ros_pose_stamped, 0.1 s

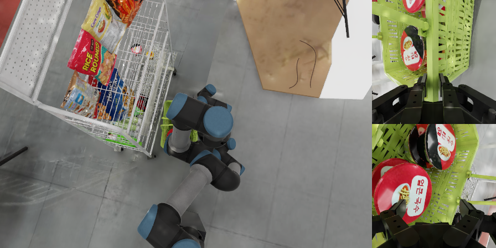R 206 -463 -674, 52 50 -69, 50 48 72, 85. L 61 -282 -704, 72 8 -69, -67 -14 -73, 18. Camera 61 18 1297, 5 -20 -98, -97 -25 0
right_pose: {position: {x: 0.2060, y: -0.4634, z: -0.6744}, orientation: {x: 0.360, y: 0.846, z: 0.363, w: 0.152}}
right_gripper: {position: 0.0848}
left_pose: {position: {x: 0.0606, y: -0.2824, z: -0.7042}, orientation: {x: -0.704, y: 0.589, z: -0.274, w: 0.287}}
left_gripper: {position: 0.0180}

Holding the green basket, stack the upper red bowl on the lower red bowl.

right_pose: {position: {x: 0.2167, y: -0.4795, z: -0.6462}, orientation: {x: 0.337, y: 0.855, z: 0.367, w: 0.145}}
right_gripper: {position: 0.0850}
left_pose: {position: {x: 0.0607, y: -0.2822, z: -0.7044}, orientation: {x: -0.704, y: 0.590, z: -0.273, w: 0.287}}
left_gripper: {position: 0.0000}
